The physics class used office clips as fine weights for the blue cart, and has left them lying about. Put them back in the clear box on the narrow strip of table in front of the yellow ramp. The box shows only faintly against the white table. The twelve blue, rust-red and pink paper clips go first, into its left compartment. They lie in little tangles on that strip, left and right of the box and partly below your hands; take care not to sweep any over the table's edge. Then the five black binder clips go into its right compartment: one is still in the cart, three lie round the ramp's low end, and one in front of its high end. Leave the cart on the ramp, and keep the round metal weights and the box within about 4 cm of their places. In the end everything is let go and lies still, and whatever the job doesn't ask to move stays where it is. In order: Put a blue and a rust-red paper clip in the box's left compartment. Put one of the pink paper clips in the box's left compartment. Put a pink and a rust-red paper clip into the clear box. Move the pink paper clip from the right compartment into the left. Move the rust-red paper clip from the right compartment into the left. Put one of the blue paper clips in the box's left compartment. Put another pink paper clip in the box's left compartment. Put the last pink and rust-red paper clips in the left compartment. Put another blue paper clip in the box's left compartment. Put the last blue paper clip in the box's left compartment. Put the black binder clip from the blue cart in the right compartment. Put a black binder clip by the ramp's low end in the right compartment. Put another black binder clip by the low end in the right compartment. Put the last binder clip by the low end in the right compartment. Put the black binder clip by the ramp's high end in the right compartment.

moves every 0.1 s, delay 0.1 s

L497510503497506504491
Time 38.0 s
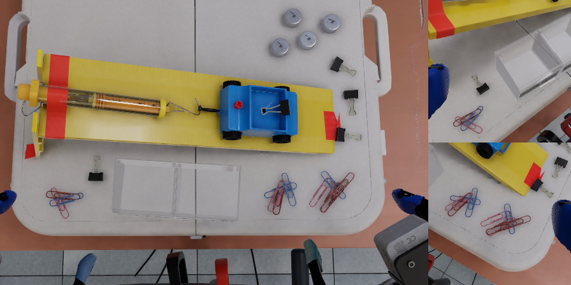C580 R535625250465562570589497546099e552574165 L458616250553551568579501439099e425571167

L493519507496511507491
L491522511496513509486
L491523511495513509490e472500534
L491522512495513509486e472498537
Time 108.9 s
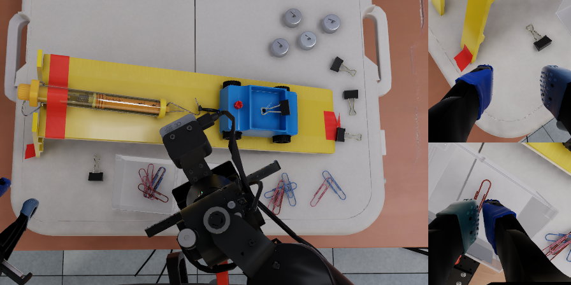C580 R496649261492597523590497544003e539591212 L440637260543567560580501441037e414574186

R499503498503519503500
R499507498502518502506
R499509498501515501505e481504485
R500509498501512500500e481504487
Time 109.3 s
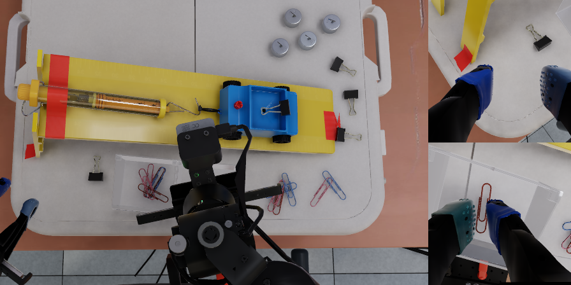C580 R496650261496595530599499516009e535593207 L440637260543567560580501441037e414574186

R499509496500511501505
R501509497500511500505
R501508499500510499500
R500508499500510500500
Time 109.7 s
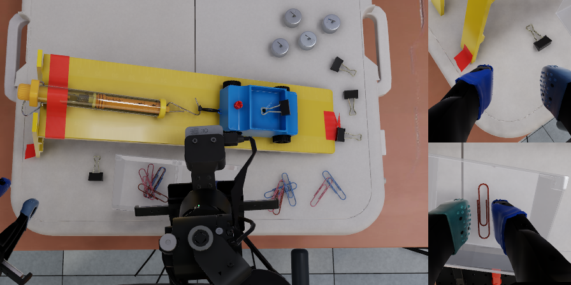C580 R496654260501595532600499501015e529594203 L440637260543567560580501441037e414574186

R501505499500507500500e487500493
R501502498499503500500e491500494
R500501498
hold
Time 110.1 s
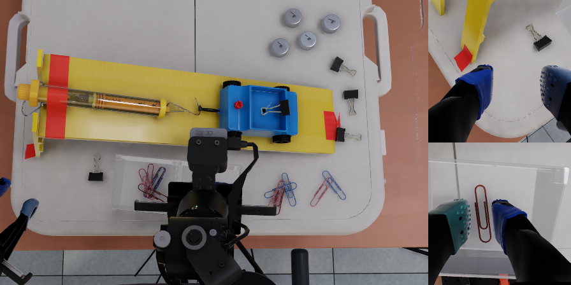C580 R496655260504594533600498494015e526594202 L440637260543567560580501441037e414574186

hold
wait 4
R499503498496496500500
R499506497492493500500
R500504500495495500500
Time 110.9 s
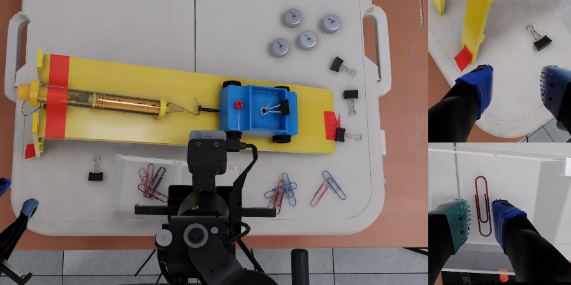C580 R496656259502596527600499497015e526594202 L440637260543567560580501441037e414574186

R501502503
R501504501
R501504501
R501504500
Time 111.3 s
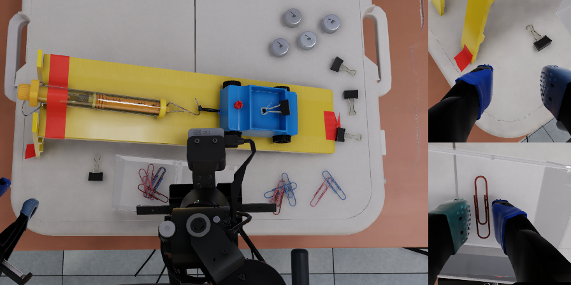C580 R496658259501597524600499500015e526594204 L440637260543567560580501441037e414574186

R501504498
R502505498
R502505497499500500494
R502504496498500500494
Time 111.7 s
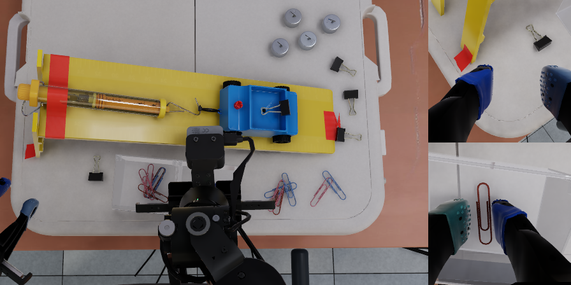C580 R495658260501597526600499500015e525594204 L440637260543567560580501441037e414574186

R503504495
R502504495
R502504495
R502504495
R502504495
R502504495
R502504495
R502504495
R502504495
R502504495
R502504495
R502504495
R502502496
R501499498
R501494498
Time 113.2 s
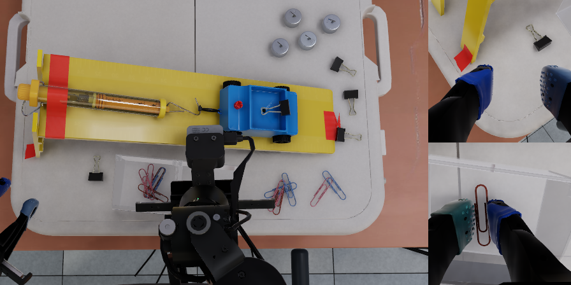C580 R495658260500597526600500500009e525594204 L440637260543567560580501441037e414574186

R501489501
R501483504
R500480505
R500487505
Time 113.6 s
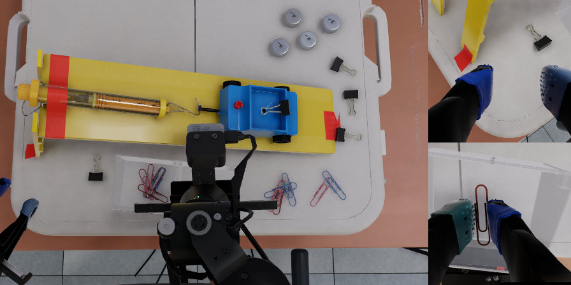C580 R496654259500597522600500500009e527594205 L440637260543567560580501441037e414574186

R500495504
R501498502
R501498502
R501498502
R501498502
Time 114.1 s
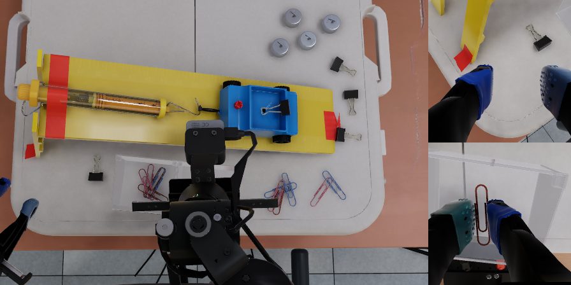C580 R496652259500597523600500500009e527594205 L440637260543567560580501441037e414574186

R501499502
hold
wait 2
R497478501502496500500
R495457501503492500500
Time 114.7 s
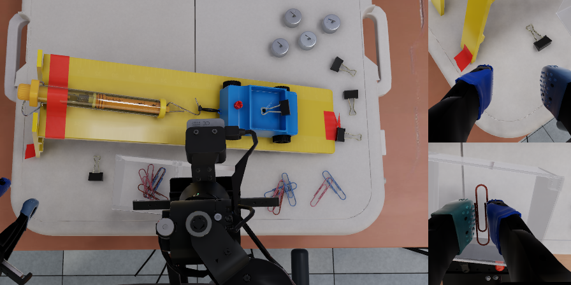C580 R496651259501597523600499501009e527594205 L440637260543567560580501441037e414574186

R480462506506489502500
R469479508507487503500e487500504
R472490504504490502500e485500502
R470497503503491502500
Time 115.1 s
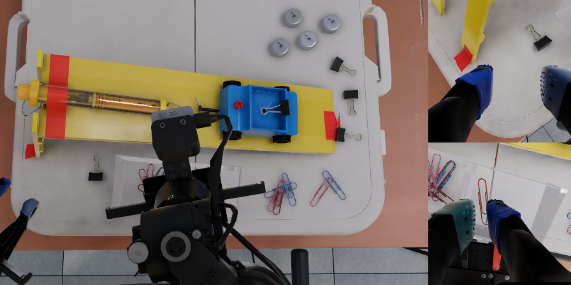C580 R489638262496595530599500515008e528594207 L440637260543567560580501441037e414574186

R466502505504489501500
R464502505504488502500
R474511503502492501500
R485519502501496500500
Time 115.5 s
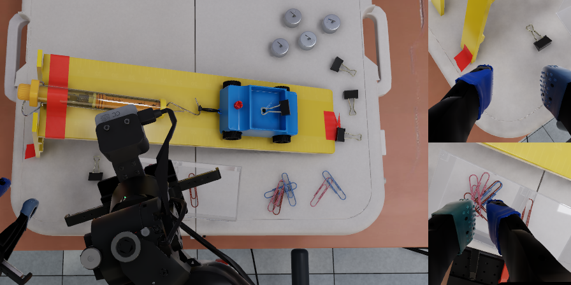C580 R477639264489593535596500529008e522593209 L440637260543567560580501441037e414574186

R492522499
R495512499e501499507
R497510499499499501500e503499507
R500510502
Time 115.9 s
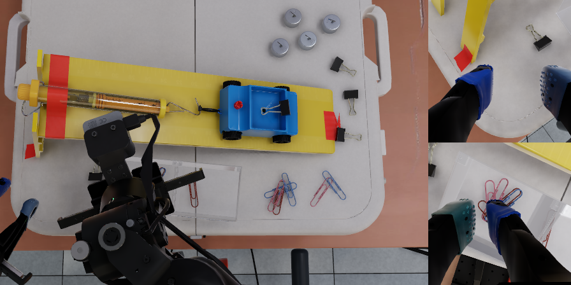C580 R473645264488593534595501531008e519592211 L440637260543567560580501441037e414574186

R503513499
R501511498
R500510498
R499509498
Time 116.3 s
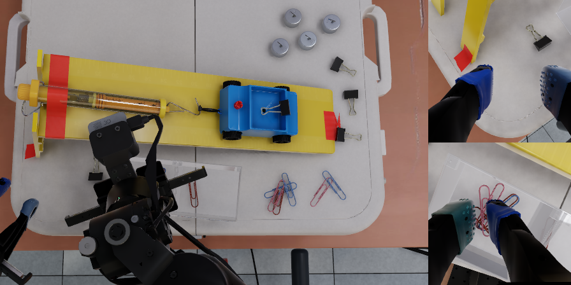C580 R474649265488593536595500532008e520592212 L440637260543567560580501441037e414574186

R498508498e501499506
R498508498e502499507
R500504501
R502503501
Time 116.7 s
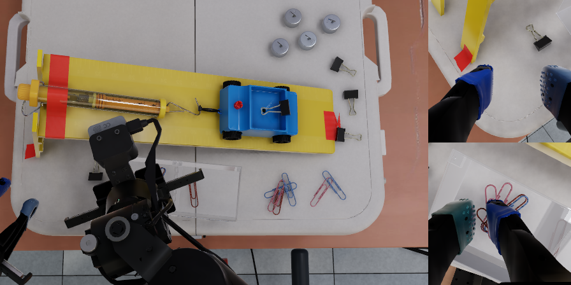C580 R473651264487593535595501532008e520592213 L440637260543567560580501441037e414574186

hold
hold
hold
hold
hold
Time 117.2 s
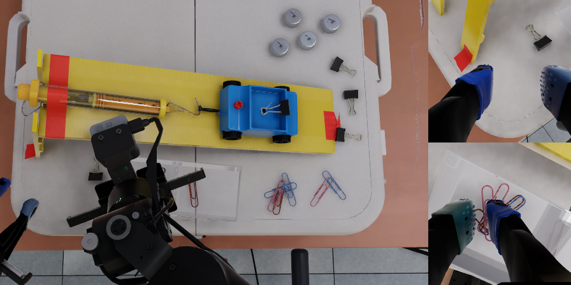C580 R473652264487593535595501532008e520592213 L440637260543567560580501441037e414574186

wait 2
R503483499500501500500
R506466497500503500500
R514466497501508501492
R523476495500511501492
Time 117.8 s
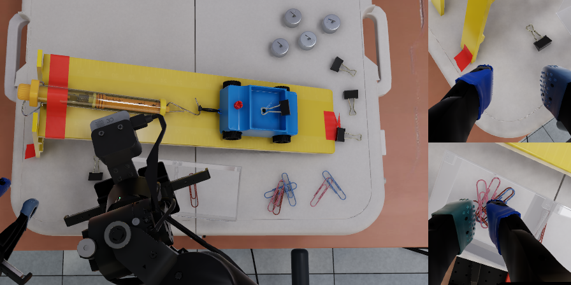C580 R475644264489593535596500528004e523592213 L440637260543567560580501441037e414574186

R532490491498513499500
R536498492498515499500e510504475
R524502493498510500500e501504476
R516511491497508501500
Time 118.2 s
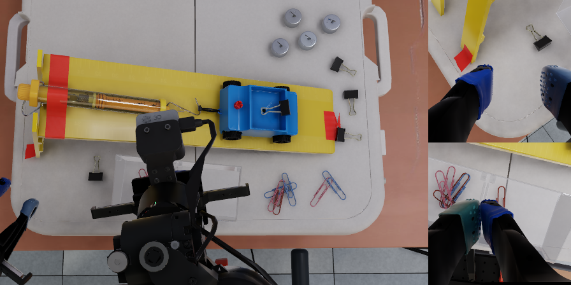C580 R488640263497593536599499510000e529594208 L440637260543567560580501441037e414574186

R515517493498508500500
R512521496499506499500
R507522496498503499500e489501489
R503519497498502500500e487500490
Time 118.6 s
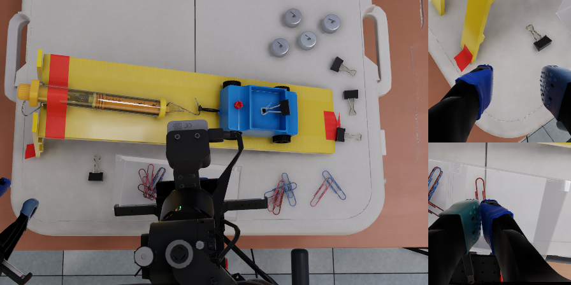C580 R492646261500594535600499502000e528594203 L440637260543567560580501441037e414574186

R498511496
R499509496
R499509498499501500500
R500510498
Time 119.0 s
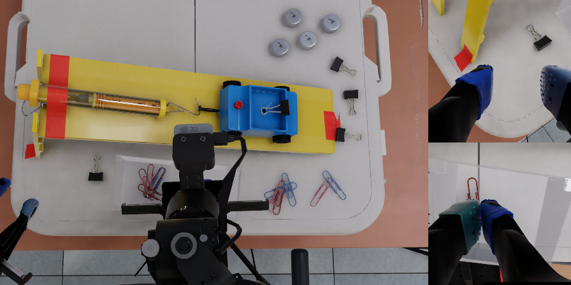C580 R493650261501594534600499501000e525594201 L440637260543567560580501441037e414574186

R499508498
R500507499500501500500
R499507499
R499507499
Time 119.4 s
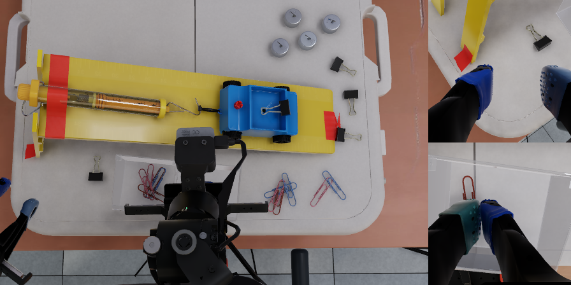C580 R493654261502594534600498499000e524594201 L440637260543567560580501441037e414574186

R499504499
hold
hold
hold
